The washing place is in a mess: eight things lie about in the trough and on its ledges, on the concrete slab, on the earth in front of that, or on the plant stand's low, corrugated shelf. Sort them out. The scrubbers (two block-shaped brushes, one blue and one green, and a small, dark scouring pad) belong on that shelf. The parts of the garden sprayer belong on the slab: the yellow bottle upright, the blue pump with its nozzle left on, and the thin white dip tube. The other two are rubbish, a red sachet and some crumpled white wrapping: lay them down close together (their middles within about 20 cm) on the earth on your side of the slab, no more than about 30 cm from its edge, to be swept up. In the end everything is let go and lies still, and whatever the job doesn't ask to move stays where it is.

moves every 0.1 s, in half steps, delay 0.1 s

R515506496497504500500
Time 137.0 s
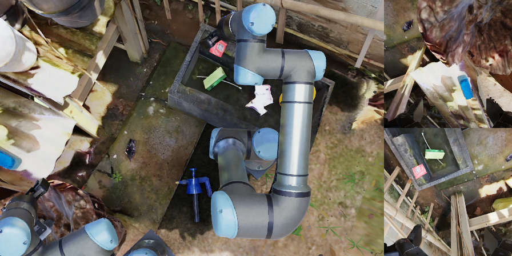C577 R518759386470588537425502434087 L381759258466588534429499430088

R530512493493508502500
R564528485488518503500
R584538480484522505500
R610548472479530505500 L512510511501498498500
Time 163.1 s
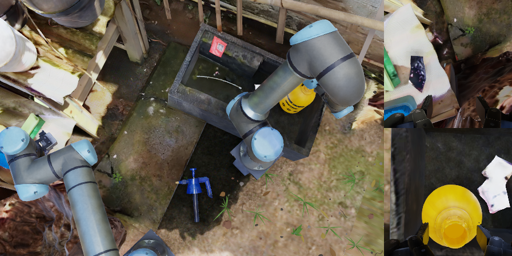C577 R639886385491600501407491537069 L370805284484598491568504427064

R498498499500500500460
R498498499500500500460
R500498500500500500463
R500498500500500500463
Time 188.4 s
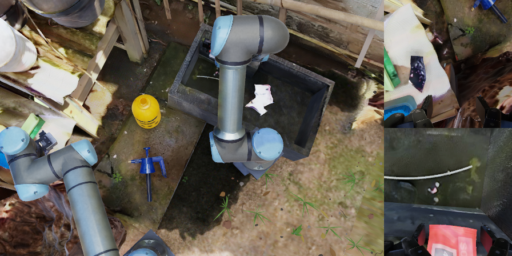C577 R531901436495599510407492535079 L370805284484598491568504427064

R500504500
hold
R500504500
R500500500
hold
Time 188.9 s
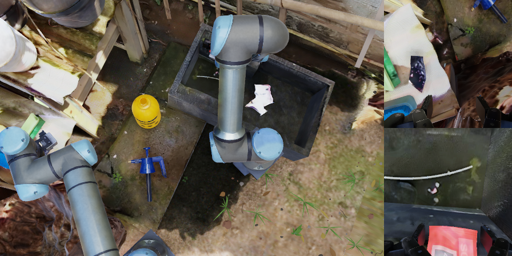C577 R531901436495599510407492535079 L370805284484598491568504427064

R500498500
R500496497
R500494497
R500494497
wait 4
R500498500
R500496500
R500496500500500500491
R500496500500500500491
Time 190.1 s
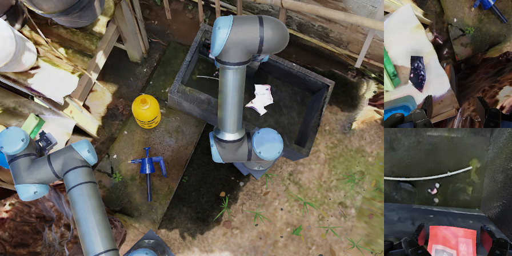C577 R531900436495599510407492535078 L370805284484598491568504427064

R500498500500500500482
R500498500500500500490
R500500500500500500460
R501500498500500500460
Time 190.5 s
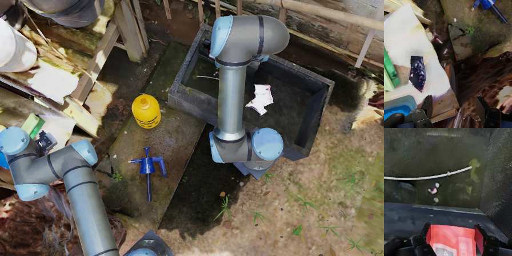C577 R531900436495599510407492535062 L370805284484598491568504427064

R501500498500500500460
R501500498500500500460
R500492500500500500460
R500484500
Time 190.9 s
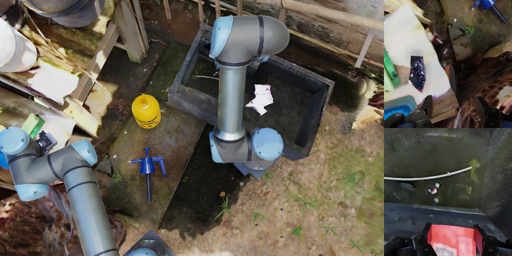C577 R531900436495599510407492535061 L370805284484598491568504427064

R500466500
R500454500
R500452500
R500462500
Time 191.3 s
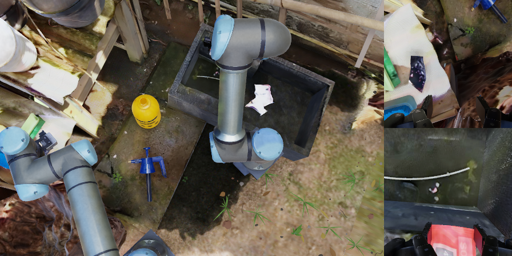C577 R531892436495599510407492535061 L370805284484598491568504427064

R500480500
R500492500
hold
hold
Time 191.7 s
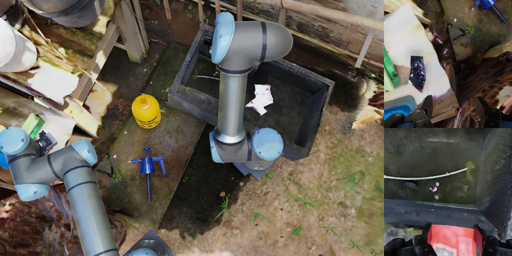C577 R531890436495599510407492535061 L370805284484598491568504427064

R492496484501496498490
R484492468500492497490
R467482433502484494490
R457478411502478491490
R444472381504472488490
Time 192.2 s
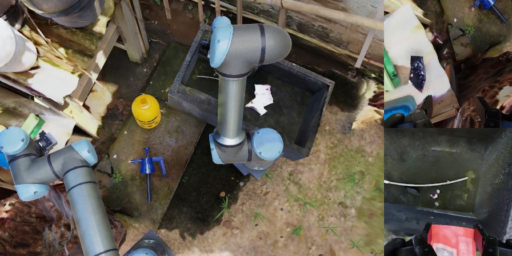C577 R526887425497599510404495527061 L370805284484598491568504427064

R440470373502470487490
R437472366502468487490
R437474366501468488490
R438478365501466488490
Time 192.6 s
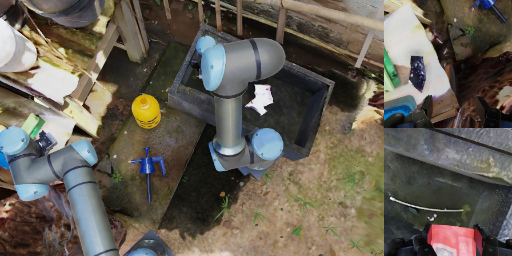C577 R515882401503599512400503507061 L370805284484598491568504427064

R438480365500468487490
R441488364501468486490
R442492363498468486490
R446500361498466486490
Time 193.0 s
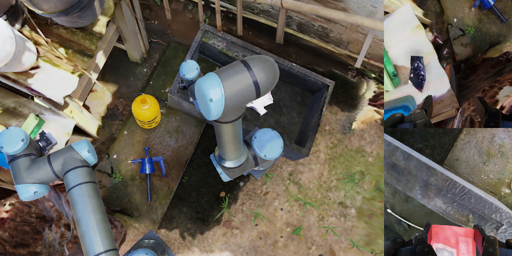C577 R504880376509599513402511486061 L370805284484598491568504427064

R448504362497468488490
R455514359497468488490
R458520359494468488490
R466530358494468488490
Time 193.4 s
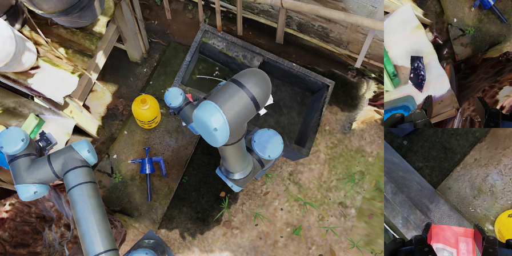C577 R495881350514598513408518466061 L370805284484598491568504427064

R469536357494468488490
R478544359493468490490
R483548358492468491490
R492552360492470494490
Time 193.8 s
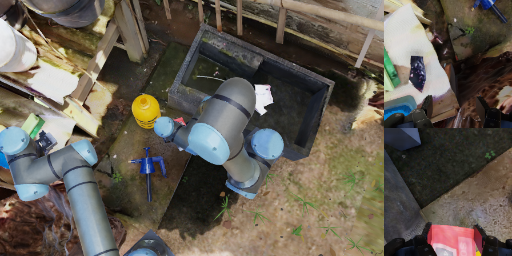C577 R490889324519598512418522447061 L370805284484598491568504427064

R496554358492470497490
R504558361491470498490
R509560360490470500490
R518562361490470503490
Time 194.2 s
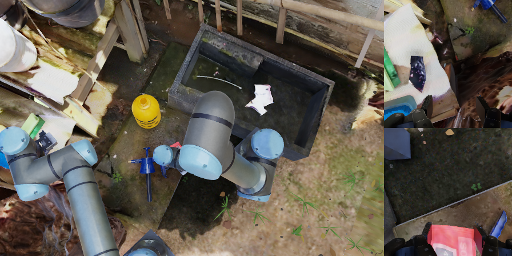C577 R490899298518598510430520431061 L370805284484598491568504427064

R522562362492470504490
R530564365492470507490
R534564366491472508490
R539566367492472511490
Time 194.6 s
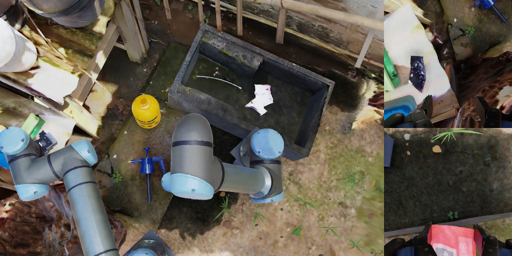C577 R495910273512599508444513418061 L370805284484598491568504427064

R542566369492472511490
R544568373493472512490
R546570375494472515490
R548580381494474515490
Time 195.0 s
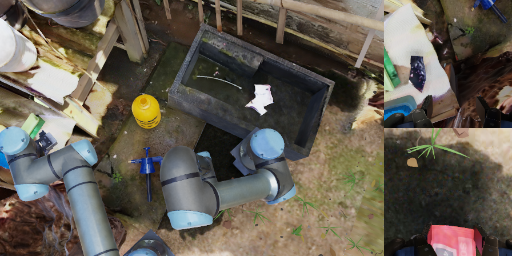C577 R503922249502600505459505409061 L370805284484598491568504427064

R546590387495474516490
R533600422497482510490
R521602451500488507490
R509582484
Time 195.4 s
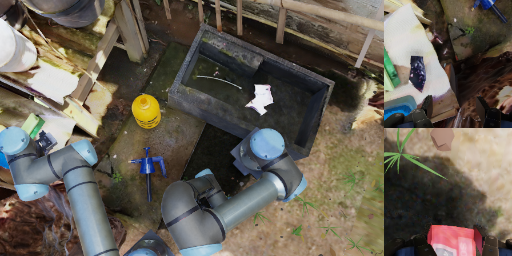C577 R509939234494600502471500404061 L370805284484598491568504427064

R505558494
R500534500
R500528500
R500516500
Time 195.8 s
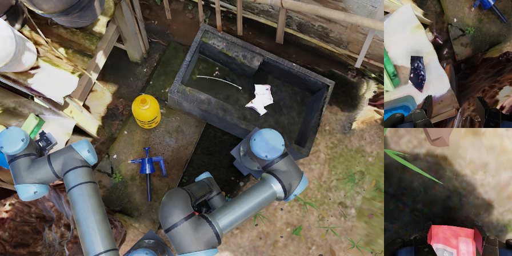C577 R510948233493600502471500404061 L370805284484598491568504427064

R500508500
hold
hold
R500502500500500500520
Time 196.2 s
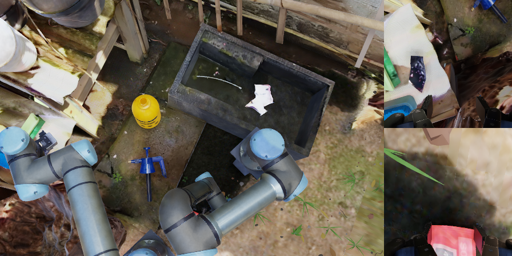C577 R510949233493600502471500404061 L370805284484598491568504427064

R500500500500500500520
R500500500500500500520
R500500500500500500513
hold
